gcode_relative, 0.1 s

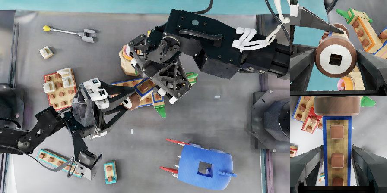R 80 -36 221, -21 14 -97, -75 -66 7, 31. L 37 19 249, 37 -84 -41, -52 18 -83, 51. Camera -13 -23 721, 12 0 -99, 2 -100 0

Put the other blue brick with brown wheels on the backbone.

T1 G91 G1 X0.6 Y-0.4 Z0.1 A0.0 B0.0 C0.0 S0.0
T2 G91 G1 X0.0 Y0.0 Z0.0 A0.0 B0.0 C0.0 S9.9
